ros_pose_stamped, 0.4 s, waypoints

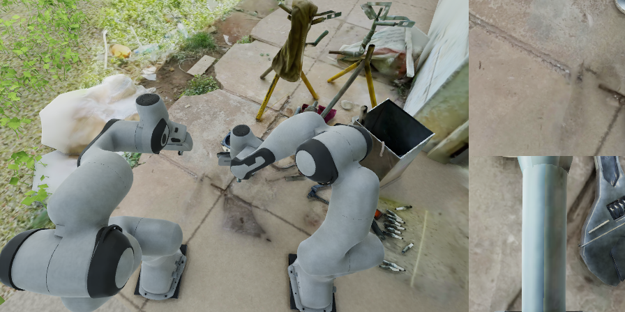R 427 23 92, 0 0 -100, 8 -100 0, 21. L 333 299 324, 1 -1 -100, 2 -100 1, 78. Camera -196 8 1134, 55 3 -83, 8 -100 1
right_pose: {position: {x: 0.4273, y: 0.0226, z: 0.0923}, orientation: {x: 0.999, y: 0.040, z: 0.002, w: 0.001}}
right_gripper: {position: 0.0214}
left_pose: {position: {x: 0.3333, y: 0.2990, z: 0.3236}, orientation: {x: 1.000, y: 0.008, z: 0.004, w: 0.006}}
left_gripper: {position: 0.0780}

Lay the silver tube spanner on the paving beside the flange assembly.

right_pose: {position: {x: 0.4449, y: 0.0604, z: 0.0766}, orientation: {x: 0.961, y: 0.276, z: 0.001, w: 0.001}}
right_gripper: {position: 0.0145}
